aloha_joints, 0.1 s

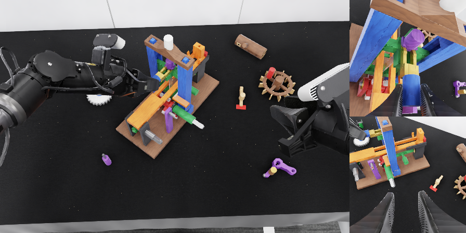R joints 28 49 -61 0 54 0, 223 -178 298, 68 41 -61, 50 -86 -2, 24. L joints -20 93 -72 -55 47 39, 359 49 185, 30 -74 -61, -56 -65 52, 18. Camera 2 -3 704, 47 0 -88, -4 -100 -2
[-0.344, 1.623, -1.252, -0.952, 0.815, 0.686, 0.17, 0.492, 0.859, -1.068, 0.001, 0.936, -0.005, 0.24]

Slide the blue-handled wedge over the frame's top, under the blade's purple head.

[-0.356, 1.649, -1.286, -0.934, 0.810, 0.655, 0.00, 0.492, 0.859, -1.068, 0.001, 0.936, -0.005, 0.25]
